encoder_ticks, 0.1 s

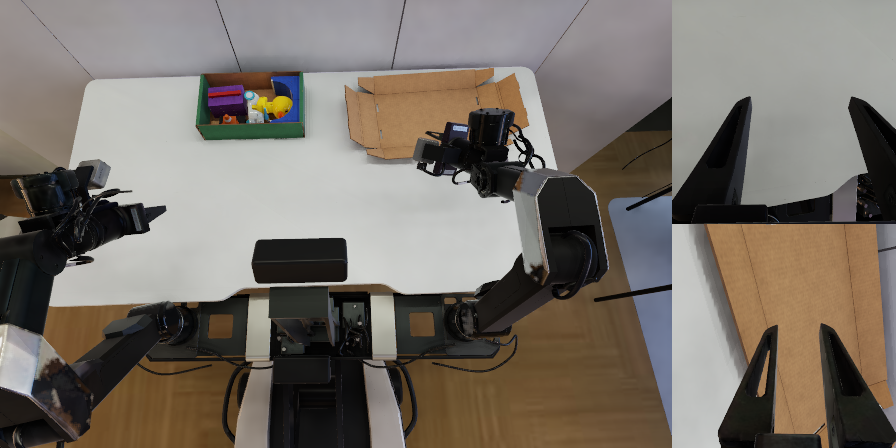R joints 3 101 -44 -14 24 -77, 382 -248 92, 66 41 -63, 74 -18 65, 27. L joints 12 66 -54 45 -19 2, 197 318 164, 55 -21 -81, -1 -97 24, 62. Camera -48 -36 820, 31 0 -95, -1 -100 0
2079,3201,1551,1889,2317,1176,27,2180,2798,1438,2562,1835,2071,62

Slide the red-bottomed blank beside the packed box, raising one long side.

2028,3196,1595,1855,2352,1105,26,2183,2770,1425,2593,1843,2058,62
